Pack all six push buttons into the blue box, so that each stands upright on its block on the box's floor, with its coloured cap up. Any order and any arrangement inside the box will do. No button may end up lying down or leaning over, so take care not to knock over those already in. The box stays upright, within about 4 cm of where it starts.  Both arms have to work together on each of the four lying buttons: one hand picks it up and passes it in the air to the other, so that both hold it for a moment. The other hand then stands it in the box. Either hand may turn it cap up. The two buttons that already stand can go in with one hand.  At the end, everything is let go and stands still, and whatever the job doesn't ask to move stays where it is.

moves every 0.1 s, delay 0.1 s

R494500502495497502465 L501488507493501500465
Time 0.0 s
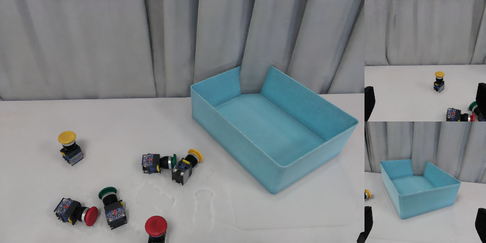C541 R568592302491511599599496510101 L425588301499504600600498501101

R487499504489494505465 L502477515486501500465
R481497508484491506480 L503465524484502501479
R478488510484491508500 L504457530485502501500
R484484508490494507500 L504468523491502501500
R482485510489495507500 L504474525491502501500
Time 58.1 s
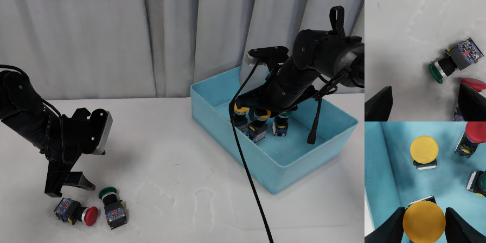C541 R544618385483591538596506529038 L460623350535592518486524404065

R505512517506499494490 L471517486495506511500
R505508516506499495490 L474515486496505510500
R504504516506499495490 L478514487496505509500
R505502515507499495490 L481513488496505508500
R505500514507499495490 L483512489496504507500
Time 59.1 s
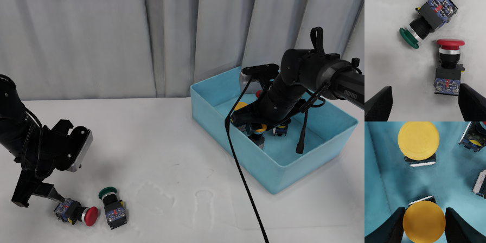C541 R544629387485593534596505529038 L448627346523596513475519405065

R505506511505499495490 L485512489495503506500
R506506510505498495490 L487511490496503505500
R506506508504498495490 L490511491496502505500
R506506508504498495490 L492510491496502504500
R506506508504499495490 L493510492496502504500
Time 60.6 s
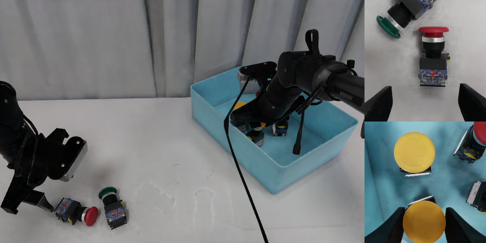C541 R544629390487591538595500530038 L444630343517598508471513405065

R503504498
R503504498499501499521 L501507499499501500500
R503504498499501499521 L502514499497501500500
R503504498499500499517 L503518498496502500500
R501493503 L503519499496502500500
R499471506506500502500 L503516501497502500500
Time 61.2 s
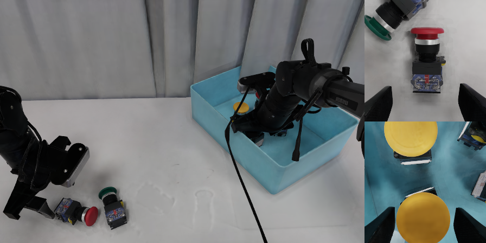C541 R545635388489593534595500531057 L443635342517599502471507404065

R499457506509500502500 L504513502
R497449504510500503500 L504510503500502500500
R495452501509500502500 L504507503500502500500
R495466500507500502500 L505504503
R493473499505499502500 L505503503
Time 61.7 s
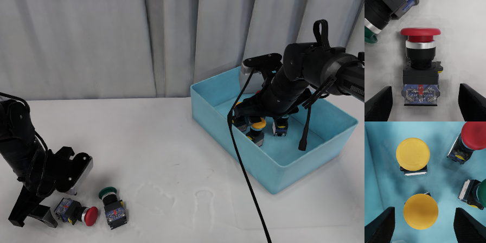C541 R545622389488590542595499530057 L443640341516599498471503404065

R491476498505498502500 L504503503501502500500
R490478498504498501500 L504503503
R488478498504498501500 L504503502500503499500
R488480498504498501500 L504503503
R489482498504498501500 L504503503
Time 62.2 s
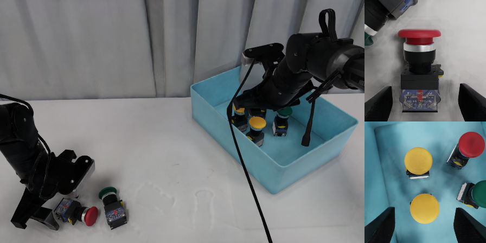C541 R543616388487588545595498532057 L444642341516599496470501404065

R492485498503498501500 L504501502
R493486499503499501500 L504500503
R492486498503499501500 L504501503501501500500
R491484498503498501500 L505502502
R491485499503498501500 L505502502500502499500
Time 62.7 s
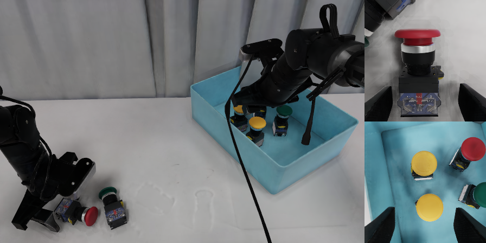C541 R542613387486588546595498532057 L444644341516599495470500405065

R493487499503499501500 L504500503
R494489500 L504499503
R494491500 L504498502
R495491500 L504498501
R495491501 L503498501
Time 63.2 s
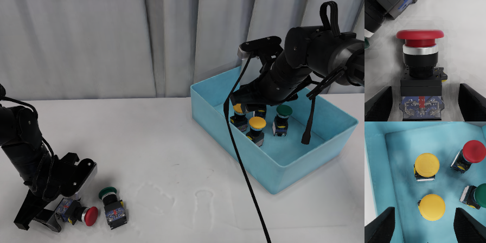C541 R541612387486587547594498533057 L444644341516599495470500405065

R496493501 L503498500
R497495501 L503498500
R498497501 L502498500
R499498501
R500499502
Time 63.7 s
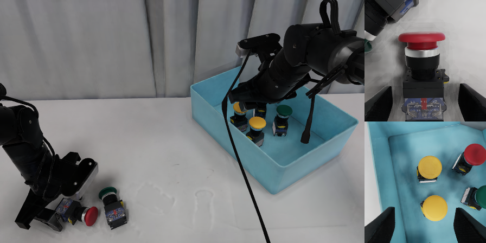C541 R540610387485587548594498533057 L445644342517599495468501405065

hold
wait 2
R495500495498501505521 L500499500501500500460
R490500489495502509521 L500500500501500500460
R485501483492503512510 L500500500501500500460
R483501479490503514500 L500500500500499500464
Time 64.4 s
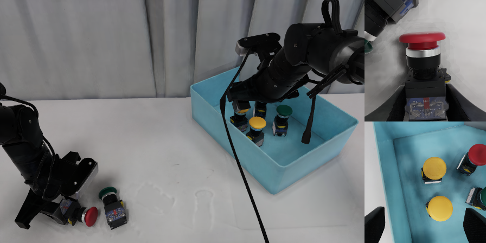C541 R538609386481586547595503532077 L445644342517598495468501405036

R484502477489503514500 L503485502504498499465
R484502477489503514500 L505471504509496498465
R488502481491502512500 L505467505510496498490
R486500480490502513500 L515471510510492495490
R484499478489503515500 L525476514510489493490
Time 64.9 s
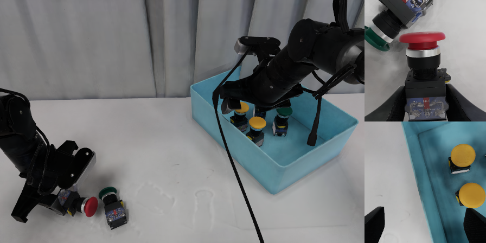C541 R531608379467586540594524526077 L447634343519598504470510405036

R488501482490502512500 L521486512507491494490
R486499481490502512500 L524487513507489493490
R484498478489502514500 L528486515507488491490
R481495475487502517500 L534482518508486489490
R479493474487502518500 L537479519508485487490
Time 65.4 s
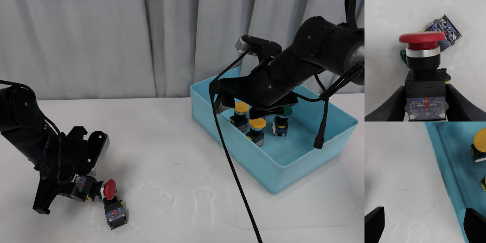C541 R526605374456583534590539521077 L457629346527595513482519403036

R478491475487502519500 L537476520508484486490
R478490475486501519500 L537473520508483486490
R478488475486501520500 L537471520508483485490
R477486475486501520500 L537469521508483485490
R477486476487500520500 L536467520508484484490
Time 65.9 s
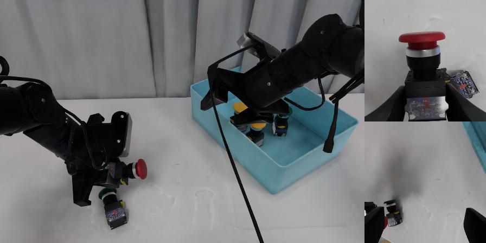C541 R518599366439574528579561510077 L474621349540588525505525403036

R478486476487500520500 L535466520507484484490
R479487478487499518500 L530466519507485485490
R479488480488498517500 L526468518506486486490
R480491482489497515500 L522470517506487487490
R480494482490496513500 L519472517506488488490
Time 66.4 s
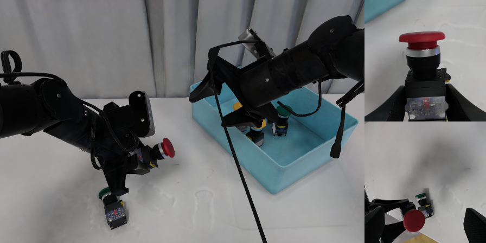C541 R512594362428565524567574502077 L486614350549581533523524406036

R480497483490495511500 L515473516506489490490
R480499483491495510500 L513475516506490491490
R480502484491494509500 L511475516506491491490
R481505486492494507500 L510476516506491492490
R483507487492494506500 L510475516506491492490
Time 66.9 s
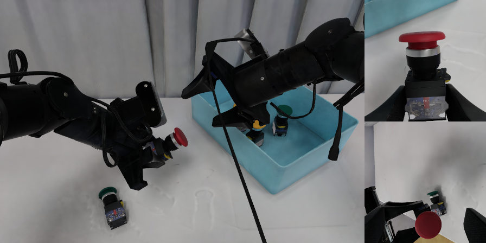C541 R509593361425562523563577501077 L491610350553577536531522408036

R484507488492494506500 L509476516506491492490
R486506489492495506500 L506478516506492493490
R486505489493495506500 L503480516506494495490
R485505489493494506500 L501482516506494496490
R485505489493494506500 L501483516506495496490
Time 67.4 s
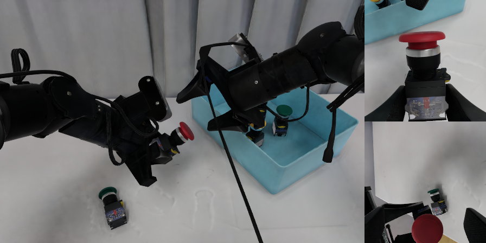C541 R507594360424562520564577501077 L494608351555575538535521409036

R485506489493494506500 L501484515506495497490
R484506488493494506500 L500484515506495497490
R484505488493494506500 L500486513505496497490
R486504489493494506500 L499491508504497498490
R488502490493495506500 L499495504
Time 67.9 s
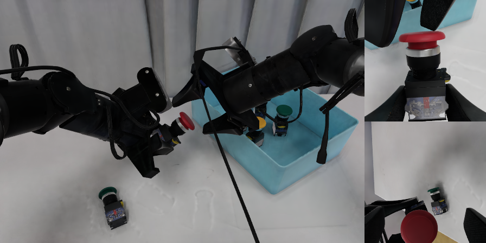C541 R505596360424562519564577501077 L494605354555572543539523411036

R489501489493495506500 L499498502
R490501488493495506500
R490502488493495506500 L500502499
R491501490494496505500 L500502499
R494500493497497503500
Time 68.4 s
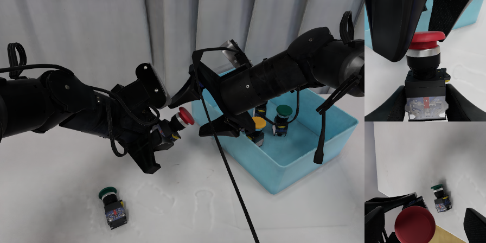C541 R503597359422561515561579499077 L494603355555570545541524412036

R497499495499498502500 L499502499
R498499497 L500502499
hold
hold
hold
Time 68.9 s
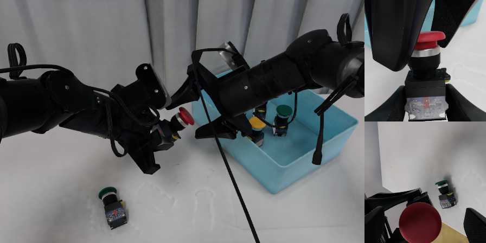C541 R502596358420559512559580499077 L494603355555570545540525412036

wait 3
R500499500500500500460
R498497500500500500460
R498497500500500500460
R499497500500500500460
R501498501500501500463
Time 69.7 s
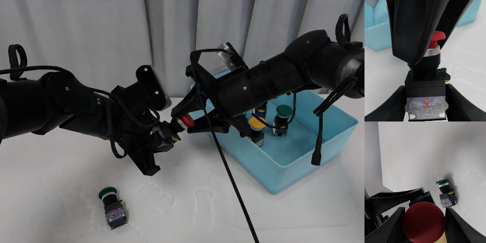C541 R501596357420559512559581499037 L494604354555571545540524412036

R501498501500501500464
R501498501500501500464
R501499501
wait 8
L500499501500500500531
L500499500500500500531
L500500500499500500525
L499502499499500501507
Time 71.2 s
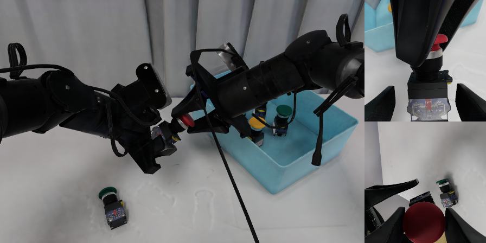C541 R501596357420559512559581498037 L494603355555570545541525412061

L499502499
L499503498
L500502498
L500502498
L500502498
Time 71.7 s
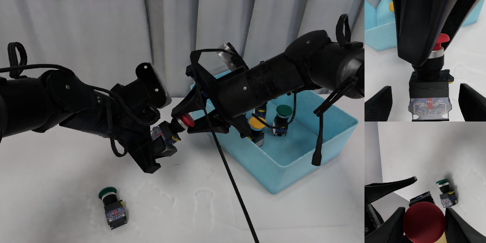C541 R501596357420559512559581498037 L494603355555570545541525412065

R510494504502501499490 L494493493501500499500
R521489508504504498490 L487485488502499499500
R531493513507504493490 L484488484497494498500
R537499517509504489490 L484495483492490496500
R539508519510502485490 L487508486487487496500
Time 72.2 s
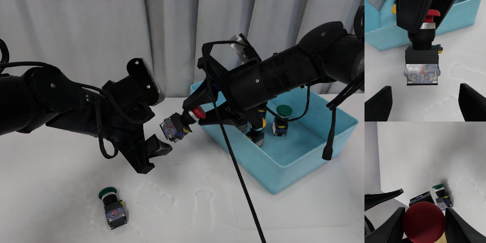C541 R508594360423561517562579500037 L491599351555569547544524413065

R539511521511501484490 L490517488484487497500
R539511523511501483490 L492522490483486498500
R540511524511501482490 L493523491483486498500
R541511524511502482490 L493525491484486499500
R542512525511502481490 L495527490484486499500
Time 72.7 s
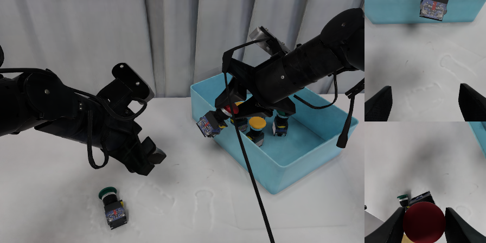C541 R523597366437573526577563510037 L488602347550575543561505421065

R543511525510502481490 L495528489484485500500
R544509526510502481490 L495528490484485500500
R545509526510502481490 L494527490485485501500
R546510526510502481490 L493527490485485501500
R547510526510502480490 L492526490486484502500
